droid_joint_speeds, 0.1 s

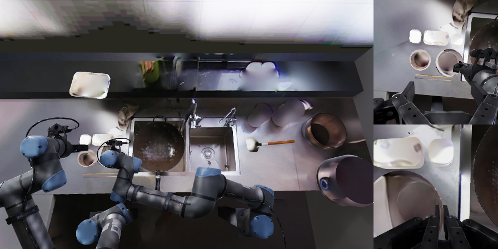R joints -15 -146 -42 -71 80 74, 404 360 111, 21 14 -97, 0 -99 -14, 7. L joints -65 -67 -99 -95 87 19, 384 469 411, 17 1 -98, 9 -100 0, 88. Camera 169 -23 1413, 32 -4 -95, -2 -100 3

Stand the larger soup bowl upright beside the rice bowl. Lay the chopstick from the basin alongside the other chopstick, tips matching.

[0.00, -0.09, -0.03, 0.13, 0.00, 0.00, 1.00, -0.03, -0.06, 0.16, -0.10, 0.01, 0.11, 0.00]
